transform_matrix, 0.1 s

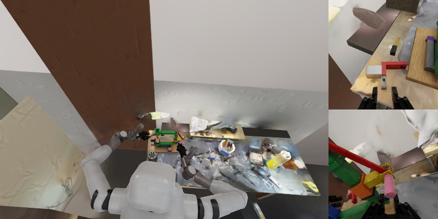R 482 -150 83, 95 24 -22, 9 -84 -54, 16. L 576 130 26, 38 -78 -50, -90 -44 0, 26. Camera -102 -39 1193, 65 4 -76, 8 -100 2
right matrix: 0.313 0.086 0.946 0.482 -0.490 -0.839 0.238 -0.150 0.814 -0.538 -0.220 0.083; gripper: 0.016
left matrix: 0.223 -0.898 0.380 0.576 -0.446 -0.441 -0.779 0.130 0.867 0.004 -0.499 0.026; gripper: 0.026

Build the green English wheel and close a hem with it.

right matrix: 0.312 0.087 0.946 0.482 -0.490 -0.839 0.239 -0.150 0.814 -0.538 -0.219 0.083
left matrix: 0.223 -0.897 0.380 0.582 -0.449 -0.441 -0.777 0.120 0.865 0.003 -0.502 0.019
